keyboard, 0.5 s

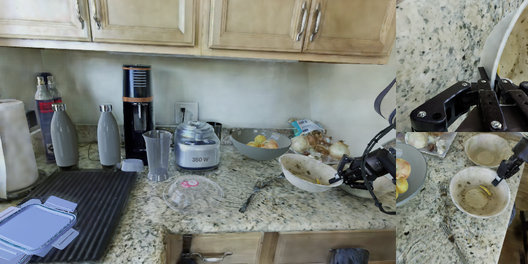R 475 365 614, -61 73 32, -64 -69 35, 9. Camera 451, 1 32 95, 100 -4 0

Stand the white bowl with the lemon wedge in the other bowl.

> d51 r27 w13 k1 l1
